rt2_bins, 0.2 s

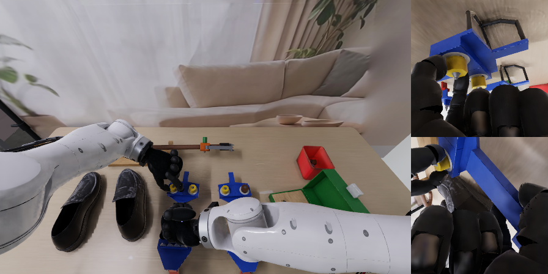R 334 78 76, 21 11 -97, -15 -98 -15, 26, tips -11 -130 202, 8 -165 202, -4 -124 119, -5 -129 104, 21 -117 96. L 433 101 92, -56 -5 -83, 8 -100 1, 18, tips -12 144 202, 7 163 189, -4 128 108, 4 136 94, 15 128 80. Camera 161 -10 622, 70 1 -72, 0 -100 -1

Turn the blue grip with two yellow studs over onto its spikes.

0 128 128 128 128 128 128 255 128 128 128 128 128 128 128 128 128 128 128 128 128 128 128 128 127 130 128 127 130 157 128 128 128 128 128 128 128 128 128 128 128 128 128 128 128
